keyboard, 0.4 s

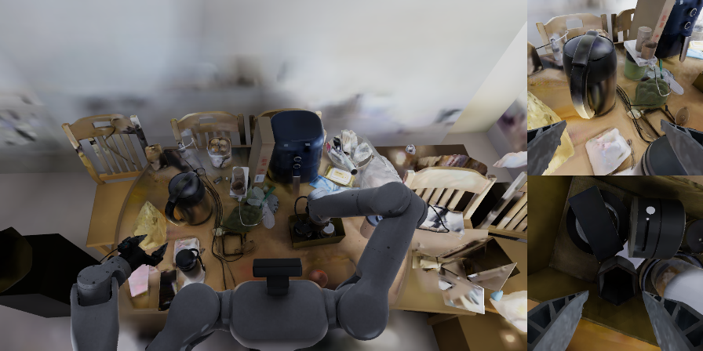R 183 1221 520, 1 100 -1, 88 0 47, 47. L -388 994 395, 31 57 76, 93 -3 -36, 83. Camera 1300, -2 83 55, 100 2 0

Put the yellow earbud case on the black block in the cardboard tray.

R> a28 r33 s4
